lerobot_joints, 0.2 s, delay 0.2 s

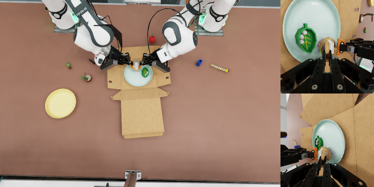R joints 32 24 17 -128 109 158 -56, 356 -41 66, 3 70 -71, -2 -71 -70, 10. L joints -21 27 -29 -127 -100 161 52, 356 31 66, -1 -71 -71, -3 -71 71, 10. Camera 838 29 927, -32 -1 -95, -2 100 0
{"right_j1.pos": 31.8, "right_j2.pos": 24.4, "right_j3.pos": 17.5, "right_j4.pos": -128.2, "right_j5.pos": 109.0, "right_j6.pos": 157.7, "right_j7.pos": -55.9, "right_grip.pos": 12, "left_j1.pos": -20.8, "left_j2.pos": 27.2, "left_j3.pos": -28.9, "left_j4.pos": -126.8, "left_j5.pos": -99.9, "left_j6.pos": 161.2, "left_j7.pos": 52.5, "left_grip.pos": 11}

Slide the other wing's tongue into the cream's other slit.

{"right_j1.pos": 32.8, "right_j2.pos": 26.2, "right_j3.pos": 17.5, "right_j4.pos": -126.5, "right_j5.pos": 112.0, "right_j6.pos": 158.7, "right_j7.pos": -57.9, "right_grip.pos": 0, "left_j1.pos": -21.4, "left_j2.pos": 29.4, "left_j3.pos": -28.7, "left_j4.pos": -125.0, "left_j5.pos": -99.2, "left_j6.pos": 161.5, "left_j7.pos": 52.9, "left_grip.pos": 0}
